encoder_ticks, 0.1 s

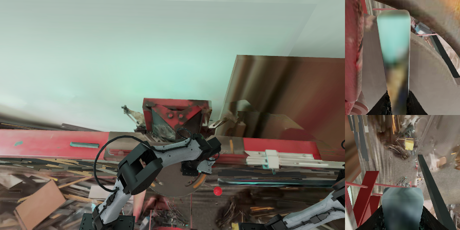R joints -59 114 91 -70 -2 28, 191 -614 77, -1 8 -100, -100 -4 1, 28. L joints -55 126 95 -66 -8 34, 238 8 24, 4 18 -98, -100 0 -4, 15. Camera -90 46 922, 57 3 -82, 6 -100 0
1376,3350,3078,1250,2025,2370,28,1417,3480,3129,1292,1961,2430,15

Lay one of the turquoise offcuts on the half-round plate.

1376,3350,3078,1250,2025,2370,17,1419,3486,3108,1306,1979,2429,0
